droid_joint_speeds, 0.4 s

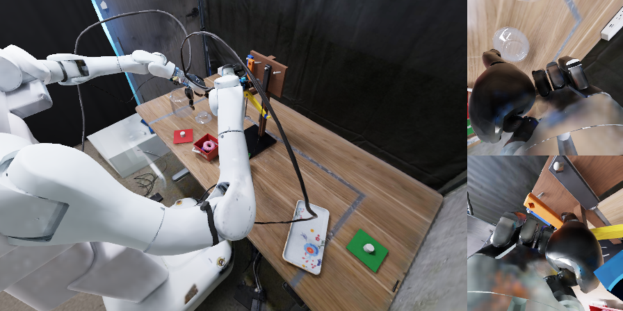R joints -15 -33 -41 -116 -131 45 -2, 664 39 343, 98 0 -20, 0 -100 0, 23, tips -22 -144 243, -21 -178 243, -5 -142 145, 21 -138 143, 37 -147 131. L joints 33 67 32 -93 40 -22 -26, 578 327 107, 3 8 -100, 97 -23 1, 82, tips -53 120 233, -55 216 231, -20 154 132, 0 155 130, 15 166 116. Camera 142 -497 750, 40 50 -76, 77 -64 -1

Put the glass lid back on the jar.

[0.04, 0.01, -0.02, 0.09, -0.02, -0.05, -0.05, 1.00, 0.000, 0.000, 0.000, 0.000, 0.000, 0.000, 0.000, 0.000, 0.000, 0.000, 0.000, 0.000, 0.000, 0.000, 0.000, 0.00, 0.00, 0.00, 0.00, 0.00, 0.00, 0.00, 0.10, 0.000, 0.000, 0.000, 0.000, 0.000, 0.000, 0.000, 0.000, 0.000, 0.000, 0.000, 0.000, 0.000, 0.000, 0.000]
